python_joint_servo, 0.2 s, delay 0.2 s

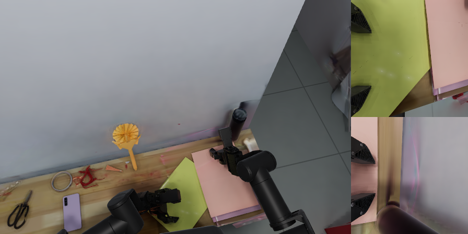R joints -22 -23 20 -92 -44 65 -19, 552 -195 22, 55 12 -82, 21 -98 0, 52. L joints -23 40 -59 -118 -2 53 -43, 311 25 4, 4 -51 -86, -100 -8 0, 90. Camera 63 10 1252, 48 -1 -88, -6 -100 -2
right.servo_j([-0.383, -0.398, 0.343, -1.608, -0.770, 1.130, -0.336])
right.gripper.move(0.052)
left.servo_j([-0.393, 0.700, -1.035, -2.054, -0.031, 0.916, -0.750])
left.gripper.move(0.090)

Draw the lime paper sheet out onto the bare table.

left.servo_j([-0.397, 0.707, -1.038, -2.051, -0.030, 0.902, -0.757])
